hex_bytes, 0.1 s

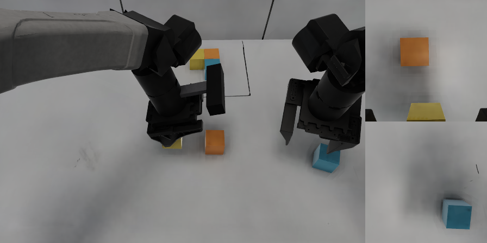R 227 480 273, 12 96 24, 95 -5 -30, 72. L -46 502 315, 30 95 -4, -6 -3 -100, 37. Camera 571, -2 82 57, 100 3 0

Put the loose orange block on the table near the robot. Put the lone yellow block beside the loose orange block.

81C8A08107EB80083C08A8027F38597FE80380AFFF
